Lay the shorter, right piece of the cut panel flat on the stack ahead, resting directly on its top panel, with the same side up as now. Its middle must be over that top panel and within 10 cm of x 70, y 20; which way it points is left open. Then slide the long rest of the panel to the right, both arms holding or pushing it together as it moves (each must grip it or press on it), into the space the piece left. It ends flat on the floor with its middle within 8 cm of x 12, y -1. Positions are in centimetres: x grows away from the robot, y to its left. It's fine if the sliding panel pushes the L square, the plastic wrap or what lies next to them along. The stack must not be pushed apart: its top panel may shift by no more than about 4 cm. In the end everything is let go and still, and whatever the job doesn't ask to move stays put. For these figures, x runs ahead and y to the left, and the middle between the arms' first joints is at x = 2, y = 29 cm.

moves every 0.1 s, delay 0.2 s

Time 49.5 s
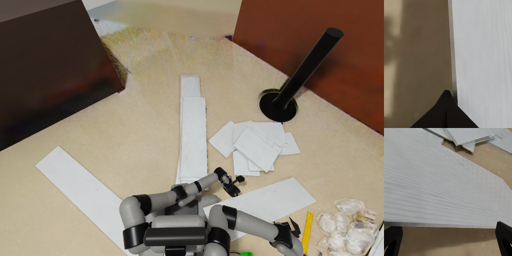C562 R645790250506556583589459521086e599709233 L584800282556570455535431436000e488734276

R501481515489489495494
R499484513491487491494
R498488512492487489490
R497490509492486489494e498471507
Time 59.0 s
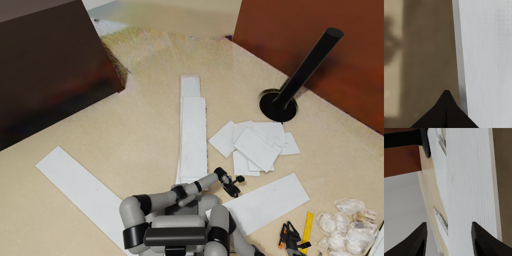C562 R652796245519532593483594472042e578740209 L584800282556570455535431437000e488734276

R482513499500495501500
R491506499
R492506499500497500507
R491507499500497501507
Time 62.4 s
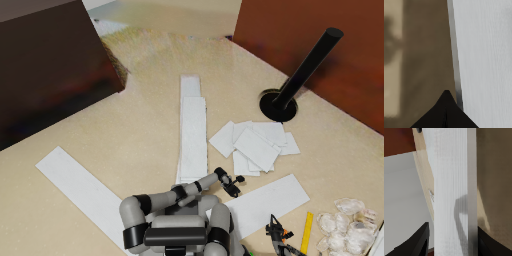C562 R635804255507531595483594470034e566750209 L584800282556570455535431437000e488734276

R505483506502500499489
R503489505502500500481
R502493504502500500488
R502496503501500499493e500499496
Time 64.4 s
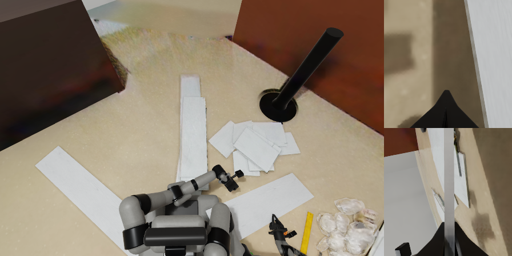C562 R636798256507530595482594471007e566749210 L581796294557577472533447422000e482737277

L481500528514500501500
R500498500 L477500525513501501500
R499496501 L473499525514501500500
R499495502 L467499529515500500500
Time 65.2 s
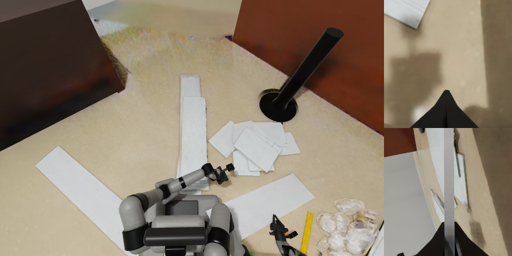C562 R637797256507532595483594470007e566749209 L566794311558581496531473409000e465740279

R500493504 L473503519510500501500
R501492504503501499493 L474502518509500501500
R501489508504502498493 L473498521511501500500
R501487510505502498493 L468496526514501500500
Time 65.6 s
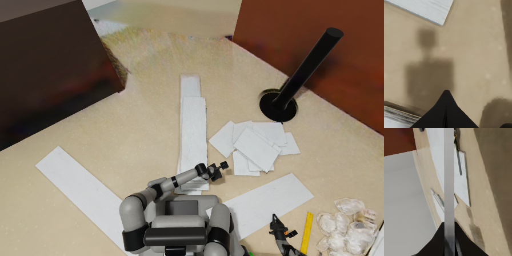C562 R636796257506532594482593469007e566749208 L557794318559581507531485406000e456740280

R499489511505500499493e496501496 L475500518510500501500
R498490510504500499493e496500493 L475500515509500501500
R501488509503501499493 L473497518510500500500
R502488508503501499493 L468496524512499501500
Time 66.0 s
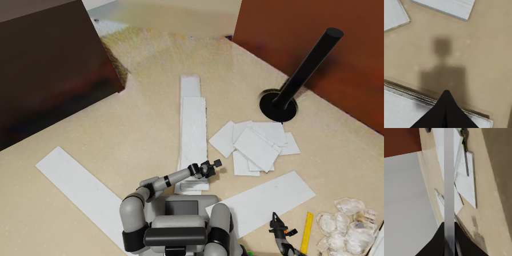C562 R635793259508529595484595472007e564751209 L546793325560578518531499405000e445739280

R500489508505501499493 L473500519509498502500
R498490509504500500493 L478498515507498501500
R500489508504501500493 L481496512507499500500
R500490508504501499493e497501498 L481496513507499500500
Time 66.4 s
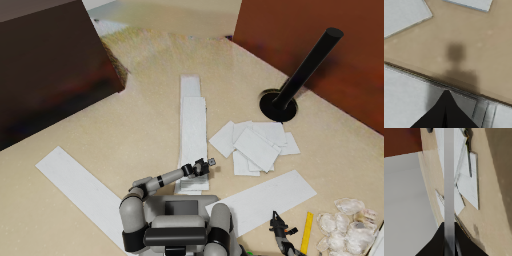C562 R636791261509529595485595473007e563751209 L537792331559576528532510406000e436737280

R500491507504500499493e498500496 L482498512505498501500
R500493505503500500493 L487497509504498500500
R500494503503501500493 L490495509504499500500
R501493504503501500493 L491496510504499500500
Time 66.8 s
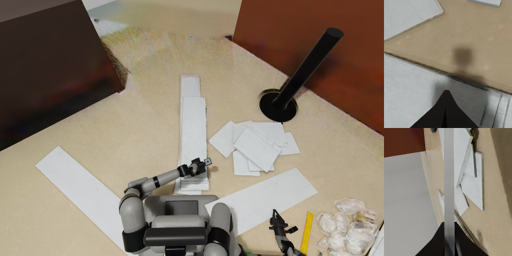C562 R635789262509527596486596475007e562752210 L531792334559574533533515407000e431736278

R501492505504501500493 L491497509504499500500
R500493505504500500493 L492495509504499500500
R500492505503500500493 L491496509504498500500
R500493505503500500493 L492496509503498500500
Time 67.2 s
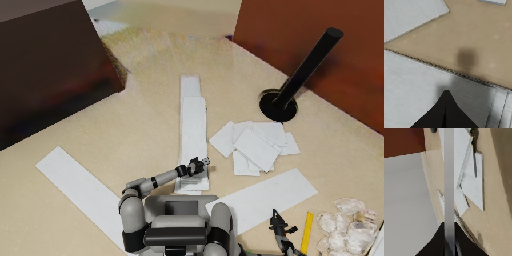C562 R635789263509527596485596475007e561752210 L529792335559573535533518407000e429736278

R500493504503500500493 L495496507
R500493505504500500493 L497497504
R500493504503500500493 L498497504
R500494504503500500493 L498498504
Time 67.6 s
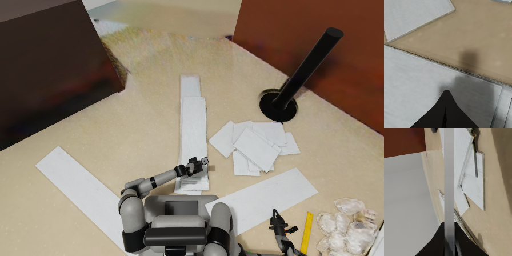C562 R635789263509527596485596475007e561752210 L527791336558572537535520408000e428735277

R500494504 L498498504
R500496504 L498498504
R501498501 L498498503
L499498503
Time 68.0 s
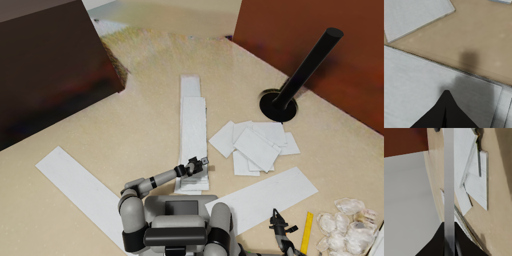C562 R635788263509525596485596477007e561752210 L527791336559572537535520408000e428735277

L500498502
L500498501
hold
hold
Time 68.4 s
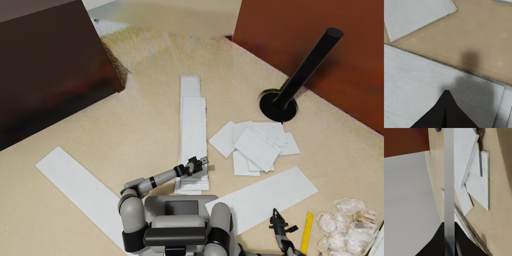C562 R635787264509524597485596477007e561752210 L526791337558572538535520409000e428735277

hold
hold
L486500506503498501500
L472499511506496500500
L462500514507494500500
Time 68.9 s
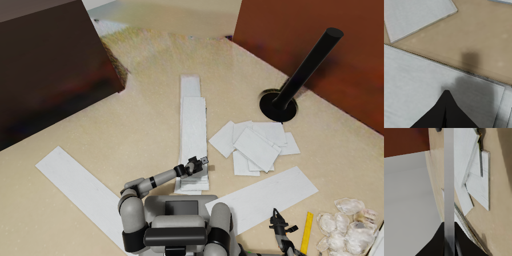C562 R635787264509524597485596478007e561752210 L526790337558571539535521409000e427735277

L472502509504496501500
L474503504503495500500
L471501504503493499500
L463502505504491500500
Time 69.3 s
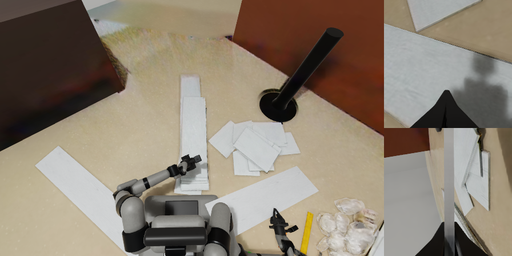C562 R635787264509524597485596478007e561752210 L514789343555568549541530414000e419733274

L473506502501494501500e487507483
L475505498500494499500e489510480
L472505497500492498500
L462507497500490499500
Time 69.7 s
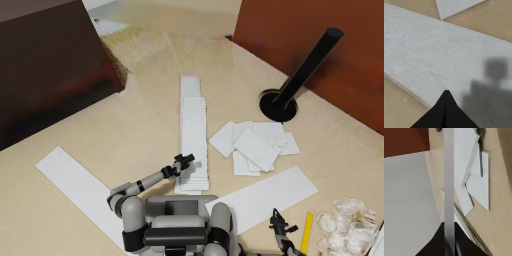C562 R635787264509524597485596478007e561752210 L502787346549564559549535421000e413732269

L473507498499492500500
R500499513501501499493 L475505496498492500500e493509480
R500497526 L472503495498490498500e493513475
R500495536 L463507493498488499500
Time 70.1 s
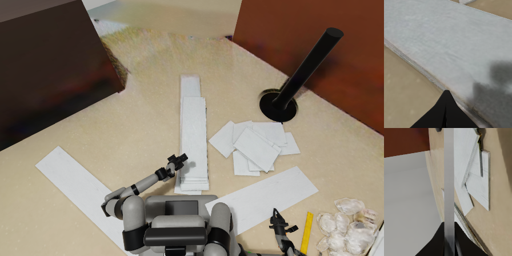C562 R636787264509524597486596477007e561753211 L490787347542562566559536428000e408733262

R499497524 L474513491497492500500
R500498523501501499493e496504508 L475509492497491500500e497511479
R500499527501502499493e494505510 L471503493497488498500e498514474
R499499533 L467507490497487498500
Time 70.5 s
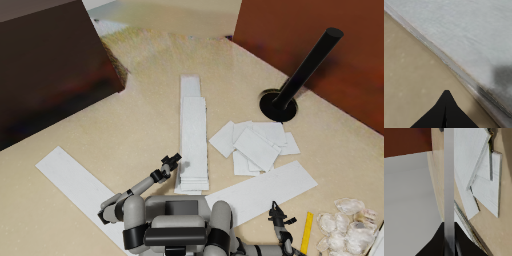C562 R636785275510523597487597479007e560755217 L478787347534562571568536436000e405736254

R497498535501500500493 L465512488495487498500
R499497535501501499493 L464509490496487498500
R499496536502501498493 L465505492497487499500e505517471
R497498537 L466508491497487499500e511522468
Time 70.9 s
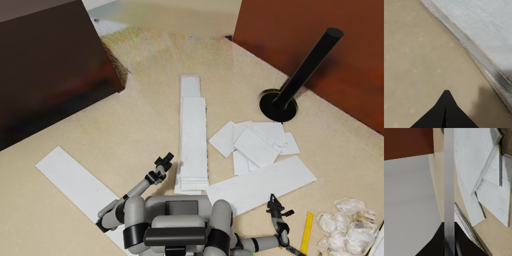C562 R636785286512521597487597480007e559757222 L464787346522562575580533450000e404740246

R496497536501501499493 L470511488495487497500
R496497536 L472511488495488496500
R494498537501501499493 L467505493498487497500e515517476
R492499537 L467505492498487497500e521521474
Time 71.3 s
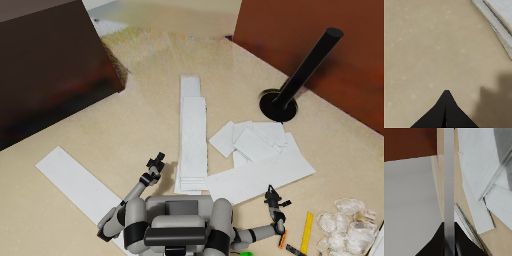C562 R635784300514520597489598482007e557758229 L448787344507564577588532465000e406745236

R491498537501500498493e491502526 L472510489496488496500
R489498537e490502526 L471509490496487496500
R488496538501501498493 L468506492497486497500e525518485
R487496538 L469506492497487497500e529519486
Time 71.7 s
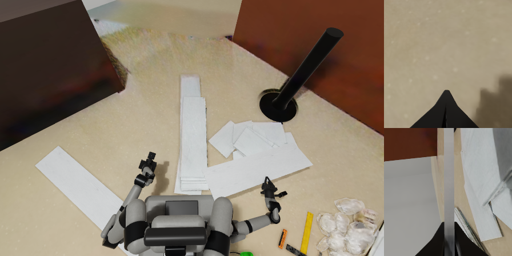C562 R632784313515520597490598481007e555759236 L433787343494564577593531481000e412750229

R484499537500500498493 L473508491497488495500
R482500536 L470507491498487496500
R482499536501500498493 L469507491498487497500
R481498536501500497493 L471510489498486496500e530514496
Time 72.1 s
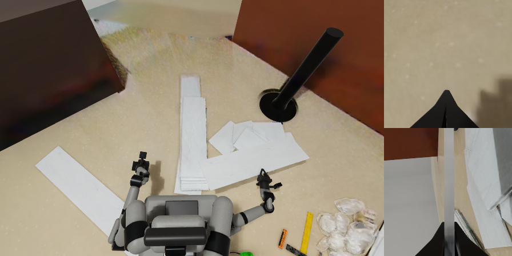C562 R627784326517520597493598481007e551760243 L419787341481565574596529499000e420756226

R480498536 L469510488498486496500e534515498
R480498535500500498493e485499521 L473511488498487495500
R478498535500500498493e484498522 L472510488498487496500
R477496537500500498493 L470509488498486496500
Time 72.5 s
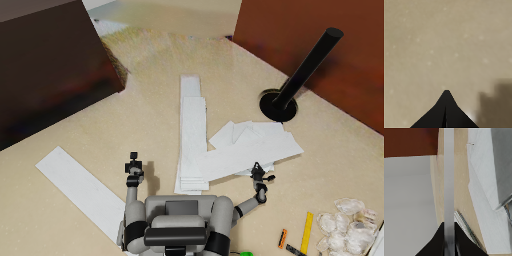C562 R620786338517520596495598480007e546760248 L405787338469566569595527517000e429760226

R476496536501499498493 L471508488499486496500e526508508
R476497534501499498493 L473506489500486496500e528508511
R475498532500500498493 L475507489501487495500
R475497531500500498493 L475508488500488496500
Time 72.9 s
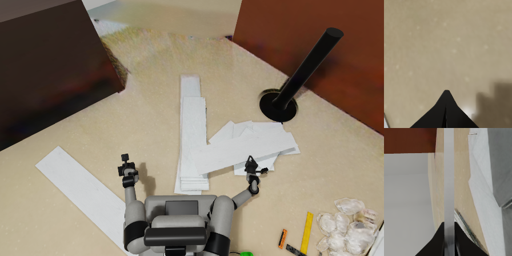C562 R612787350518521596498598479007e541760254 L392789333458567561590525535000e436762228

R472496531500499498493 L474508487500487496500
R472496531e481495517 L474508486501486496500e523503517
R473496528500500498493e480494517 L476508486501487496500e523502518
R470496528501500498493 L481510486501488495500
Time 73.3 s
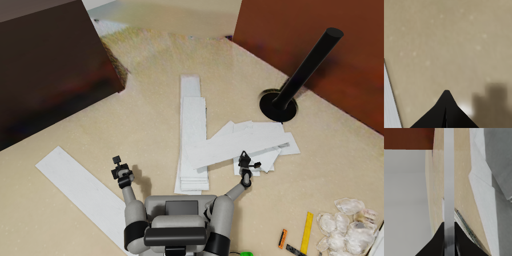C562 R603789359518522596500597477007e536759257 L382790329452568555585522548000e441764232

R466497527 L479510484501487495500
R468497524500499498493 L478509484502487496500
R468499521 L479509482502487497500e519498519
R468500519499500498493 L481510480502486496500e520497521
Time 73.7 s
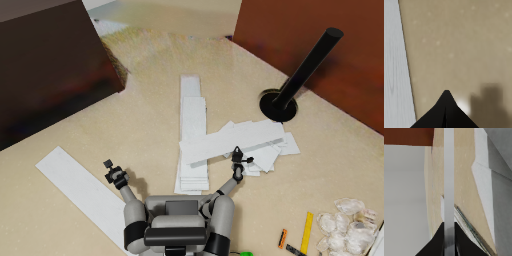C562 R591790369519522596503597477007e529758261 L370793321443570544573519565000e449764239

R468500518 L485511483503488495500
R465499518500499499493e478493509 L485511482504488496500
R465499517499499499493e478493508 L483511478504487496500
R466498516 L486512479503488496500
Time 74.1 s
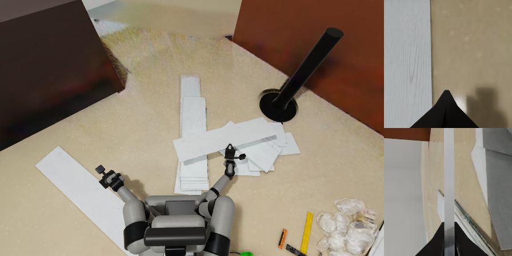C562 R580792374519524595505597474007e523757262 L361795312437570534560515578000e454763245

R464496517 L487512480504488496500e511492523
R465498515499500499493 L485512478504487496500e510490527
R467499514 L488512482504488496500
R465499515499499499493 L488511484504489496500
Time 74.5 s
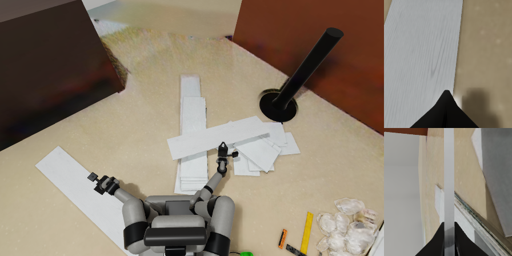C562 R567794379518526595505596473007e516756264 L352798301433571524544511589000e456761251

R464500516 L485511479505487496500
R464501515499499499493e495499499 L485511479504488497500
R462500515e497500499 L485510481504488497500e493488521
R463499515499498499493 L482509480504487497500e489486524
